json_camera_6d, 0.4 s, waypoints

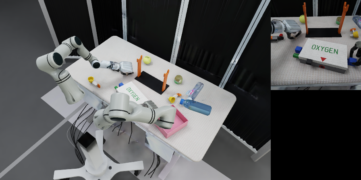R 55 141 1349, -53 29 80, 71 -37 60, 28, tips -16 96 110, -32 121 134, -29 87 77, -41 86 60, -60 81 54. L -66 -125 1588, -2 64 77, 100 -5 7, 16, tips 15 96 107, 41 111 136, 36 84 80, 49 85 63, 64 81 53. Camera 1150, 0 -64 -77
{"right": {"position": [0.055, 0.141, 1.349], "rotation": [-0.470, -0.883, 0.004, 0.706, -0.373, 0.603], "gripper": 0.028, "thumb": [-0.016, 0.096, 0.110], "index": [-0.032, 0.121, 0.134], "middle": [-0.029, 0.087, 0.077], "ring": [-0.041, 0.086, 0.060], "little": [-0.060, 0.081, 0.054]}, "left": {"position": [-0.066, -0.125, 1.588], "rotation": [-0.086, -0.765, 0.638, 0.996, -0.053, 0.070], "gripper": 0.016, "thumb": [0.015, 0.096, 0.107], "index": [0.041, 0.111, 0.136], "middle": [0.036, 0.084, 0.080], "ring": [0.049, 0.085, 0.063], "little": [0.064, 0.081, 0.053]}}

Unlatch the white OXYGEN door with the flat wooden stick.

{"right": {"position": [0.054, 0.141, 1.349], "rotation": [-0.469, -0.883, 0.004, 0.705, -0.372, 0.604], "gripper": 0.000, "thumb": [-0.016, 0.096, 0.110], "index": [-0.032, 0.121, 0.134], "middle": [-0.029, 0.087, 0.077], "ring": [-0.041, 0.086, 0.060], "little": [-0.060, 0.081, 0.054]}, "left": {"position": [-0.066, -0.125, 1.589], "rotation": [-0.087, -0.766, 0.637, 0.996, -0.056, 0.069], "gripper": 0.020, "thumb": [0.015, 0.097, 0.106], "index": [0.041, 0.111, 0.136], "middle": [0.036, 0.084, 0.080], "ring": [0.049, 0.085, 0.063], "little": [0.064, 0.081, 0.053]}}
